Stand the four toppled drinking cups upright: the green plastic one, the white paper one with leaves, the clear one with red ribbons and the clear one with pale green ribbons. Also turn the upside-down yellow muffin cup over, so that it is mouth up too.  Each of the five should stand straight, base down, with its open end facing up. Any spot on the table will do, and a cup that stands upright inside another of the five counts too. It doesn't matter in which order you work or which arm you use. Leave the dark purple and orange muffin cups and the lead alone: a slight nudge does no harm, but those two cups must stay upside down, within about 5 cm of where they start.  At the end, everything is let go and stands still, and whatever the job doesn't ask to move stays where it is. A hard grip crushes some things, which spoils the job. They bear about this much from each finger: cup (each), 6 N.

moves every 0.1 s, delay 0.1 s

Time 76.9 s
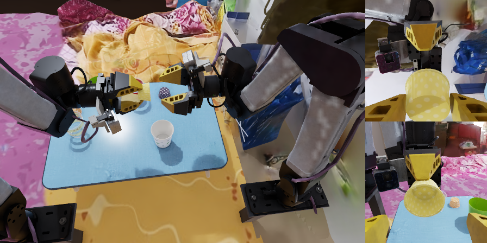C559 R490608337401501487487503599073 L479608337599503510497600499040

L503499505
L503499505
L502500505
L502502503
L501502502
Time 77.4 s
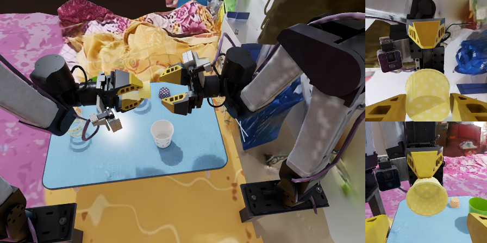C559 R490608337401501487487503599073 L480607338599502510498600499040

hold
hold
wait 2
R495499499
R489498498
R484498498
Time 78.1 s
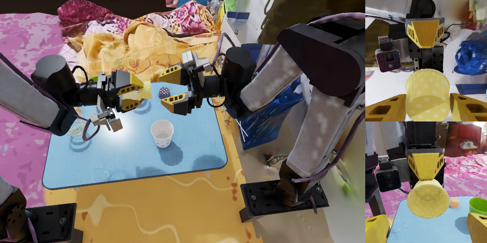C559 R489607336401501486486502599073 L480607338599502510498600498040

R485500500
R488503502
R490505503498503498500
R493507503498503498500
R493506503498502498500
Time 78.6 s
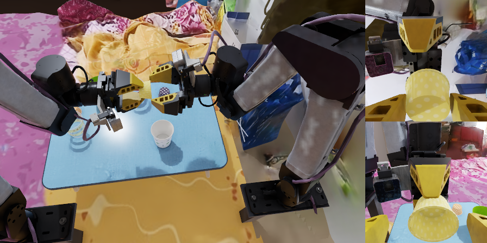C559 R484606335401500485485501599073 L480607338599502510498600498040

R493506503498502499500
R491506503
R493506502
R497504502
R499502503
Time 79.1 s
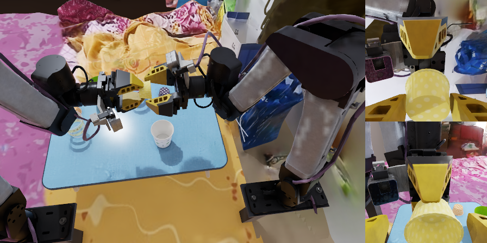C559 R481607335401501486486502599073 L480608338599502510498600498040

R500502503
R500503503
R500502502
R500502502
R500502502
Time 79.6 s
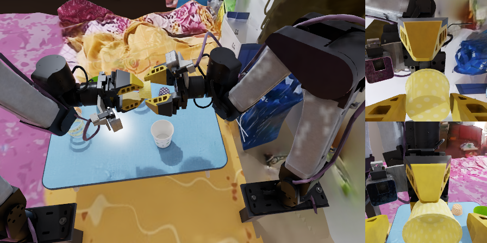C559 R481607335401501487487502599073 L480608338599502510498600498040

R500502501
hold
hold
hold
R501500500500500500471
